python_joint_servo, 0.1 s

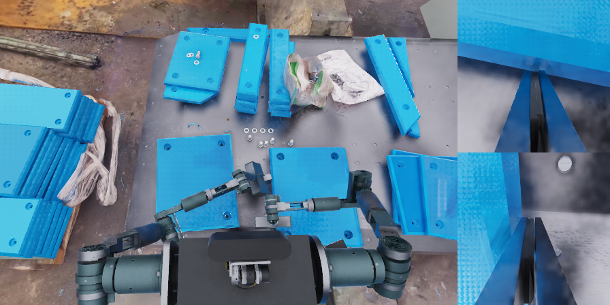R joints -51 78 -1 -105 38 101 -86, 170 -171 72, 2 -15 -99, 3 99 -15, 0. L joints -106 -111 156 -62 -17 53 14, 379 -168 53, 8 -56 -82, -98 -20 4, 0. Camera 27 42 1396, 36 -2 -93, -3 -100 1
right.servo_j([-0.894, 1.356, -0.009, -1.839, 0.660, 1.758, -1.508])
right.gripper.move(0.000)
left.servo_j([-1.845, -1.930, 2.727, -1.079, -0.293, 0.932, 0.249])
left.gripper.move(0.000)

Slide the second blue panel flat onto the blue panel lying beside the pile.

right.servo_j([-0.889, 1.342, -0.006, -1.840, 0.681, 1.766, -1.524])
left.servo_j([-1.812, -1.946, 2.692, -1.073, -0.273, 0.889, 0.304])
